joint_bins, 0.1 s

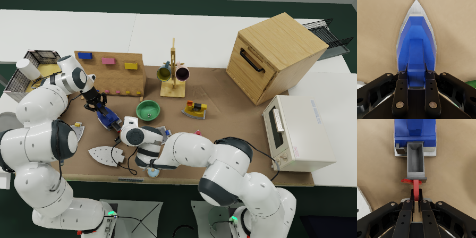R joints 57 35 -1 -100 -27 167 37, 414 289 36, 39 40 -83, 72 -70 1, 8. L joints -5 17 12 -108 -16 108 -30, 544 428 69, -23 -24 -94, 73 -68 0, 25. Camera -28 -24 1046, 48 1 -88, 3 -100 1

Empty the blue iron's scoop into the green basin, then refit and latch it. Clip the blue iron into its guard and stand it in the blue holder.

128 128 128 128 128 128 128 0 128 128 128 128 128 128 128 1
